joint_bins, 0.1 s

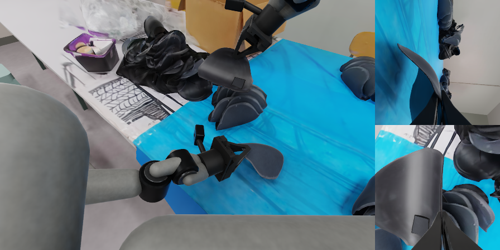R joints -78 45 -55 -94 40 48 -56, 562 -76 245, 17 50 -85, 96 -30 1, 2. L joints -31 57 -82 -134 117 -13 -8, 349 -89 96, 46 -88 -13, 6 -12 99, 4. Torso joints 520. Base. Camera 64 59 483, 69 0 -72, 1 -100 0

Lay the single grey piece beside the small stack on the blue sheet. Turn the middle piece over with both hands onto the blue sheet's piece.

127 123 128 135 121 124 120 0 129 126 127 127 124 119 130 0 128 128 128 128
